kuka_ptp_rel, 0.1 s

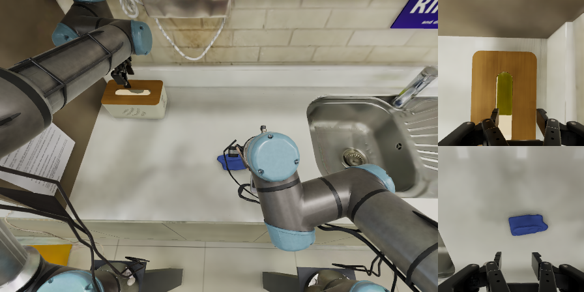R joints 108 -105 139 -150 -99 17, 373 -85 173, 47 -1 -88, 1 100 0, 50. L joints 82 -62 84 -113 -88 -279, 680 356 141, 3 3 -100, 100 2 3, 60. Camera 80 -9 755, 47 3 -88, 3 -100 -2

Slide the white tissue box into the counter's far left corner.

R: GRIP(50.4)
L: PTP_REL {A1 0.01, A2 -0.11, A3 0.03, A4 0.08, A5 0.00, A6 0.01}
L: GRIP(60.5)
